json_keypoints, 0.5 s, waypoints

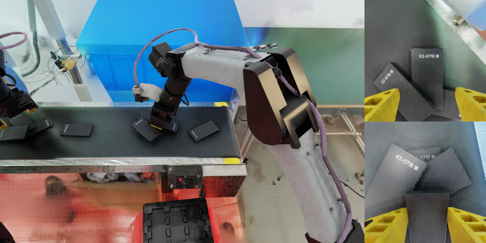R 392 35 34, 0 36 -93, 97 -25 -9, 43. L 393 454 50, 24 25 -94, 72 -70 0, 63. Camera -53 -5 577, 62 -4 -78, -4 -100 3
{"right": {"points": [391.7, -7.7, 146.6, 361.5, 42.8, 37.3, 422.7, 27.2, 31.6]}, "left": {"points": [363.9, 424.6, 162.7, 422.5, 425.0, 49.9, 362.6, 483.1, 49.9]}}

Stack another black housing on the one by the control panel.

{"right": {"points": [382.0, -24.8, 189.2, 363.2, 14.1, 74.2, 411.0, -6.4, 71.3]}, "left": {"points": [351.0, 433.9, 183.2, 412.0, 442.7, 72.0, 334.7, 474.4, 63.7]}}
